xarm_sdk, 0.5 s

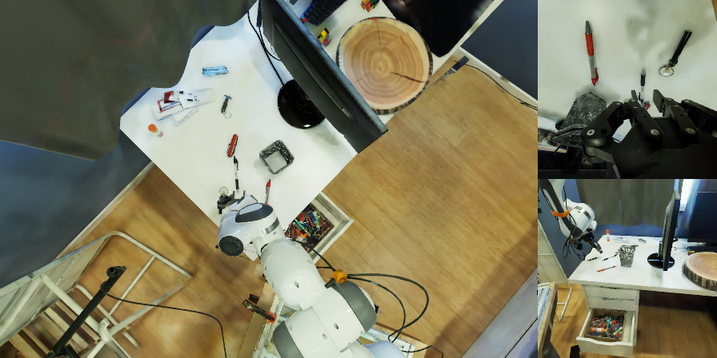R 347 494 94, 45 17 -88, -37 93 0, 33. Camera 298 366 1474, 10 4 -99, 35 -94 0
arm.set_servo_cartesian([346.7, 494.5, 93.8, -179.8, 28.5, -158.3])
arm.set_gripper_position(320)

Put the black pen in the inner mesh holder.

arm.set_servo_cartesian([347.5, 506.4, 79.5, -179.8, 27.8, -153.8])
arm.set_gripper_position(312)
